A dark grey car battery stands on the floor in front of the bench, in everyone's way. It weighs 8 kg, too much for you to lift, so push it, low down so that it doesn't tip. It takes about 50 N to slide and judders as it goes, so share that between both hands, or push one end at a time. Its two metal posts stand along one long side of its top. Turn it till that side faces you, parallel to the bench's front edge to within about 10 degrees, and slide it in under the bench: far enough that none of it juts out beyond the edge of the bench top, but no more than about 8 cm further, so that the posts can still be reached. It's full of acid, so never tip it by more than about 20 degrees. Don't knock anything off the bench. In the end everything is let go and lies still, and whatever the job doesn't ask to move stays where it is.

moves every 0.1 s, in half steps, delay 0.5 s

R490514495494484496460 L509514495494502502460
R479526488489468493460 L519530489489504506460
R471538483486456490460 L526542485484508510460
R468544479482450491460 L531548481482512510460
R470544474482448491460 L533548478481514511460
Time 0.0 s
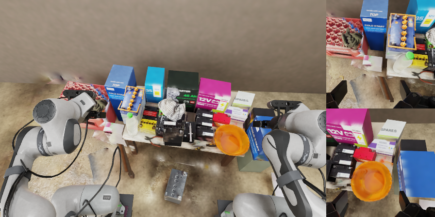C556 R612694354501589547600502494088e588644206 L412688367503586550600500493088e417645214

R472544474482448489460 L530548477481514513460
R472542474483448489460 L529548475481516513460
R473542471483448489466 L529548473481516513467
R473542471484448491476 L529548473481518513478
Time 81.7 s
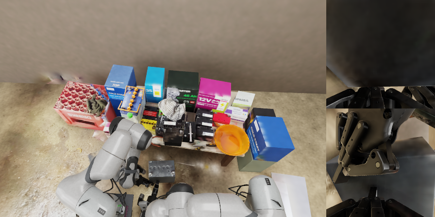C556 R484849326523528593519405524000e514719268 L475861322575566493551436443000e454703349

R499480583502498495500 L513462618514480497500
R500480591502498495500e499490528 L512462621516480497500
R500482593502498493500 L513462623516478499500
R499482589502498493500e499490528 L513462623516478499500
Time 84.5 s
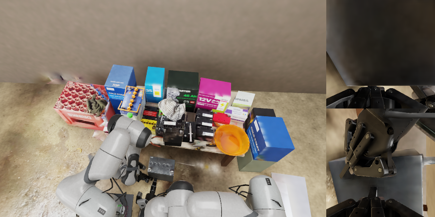C556 R480845330519527594516404524000e513716269 L473859331571571500558442444000e454698349

hold
R500510500499488492500 L495490498498496501500
R500520500499476484500 L494484496497494503500
R497532499501466478500 L494480496498492505500
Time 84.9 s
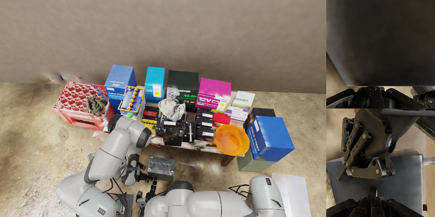C556 R481845331520526594516404523000e513716270 L473859330571571500558442443000e454698349

R499542496500460477500 L492476494498492505500
R496548495500460477500 L490476495498490507500
R494552496498460477500 L490476495496490508500
R491552499499460479500 L490478497497490510500
R489552504498460482500 L493478498499492509500
R492542513501462485500 L494480502499492509500
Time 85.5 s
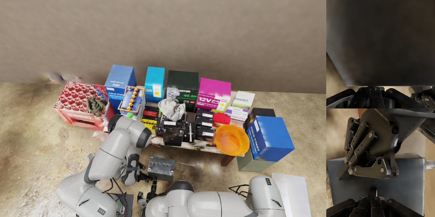C556 R480846331513524596509403524000e514717269 L473859330571571500558442444000e454698349

R495532521502464489500 L496480508499492509500
R502516531504474492500 L499478528503490508500
R509506545505486496500 L504474549506486504500
R513498561508488499500e504510511 L506470568510484503500
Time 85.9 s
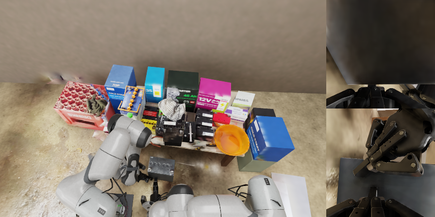C556 R480852331497523597495403523000e514720266 L472858331570571502560442445000e454697349

R518492566510490499500e503508514 L510468585511482502500
R522490575510492499500 L511464600515482501500
R527484579511498501500 L513462612516480499500
R530482581511502501500 L513460618516480499500
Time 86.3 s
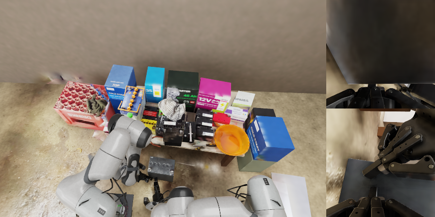C556 R480854332486522597487403520000e515722264 L472858331569572502561442446000e455696349

R533480582511504502500 L514456626518480498500
R533478582511506502500 L513456629519480500500
R533478582511508502500 L514454631519480500500
R533480584511508501500 L514454633519480500500
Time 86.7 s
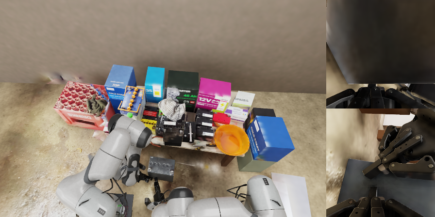C556 R480854332481521596485403519000e515722264 L472858331569572503562443447000e455696349

R533482584511508501500 L514454633521480499500
R533484582509508501500 L514454633520480497500
R535486577509508501500e501504540 L511452630520480497500
R535486577509508501500e502504542 L510450632520482497500e482444502
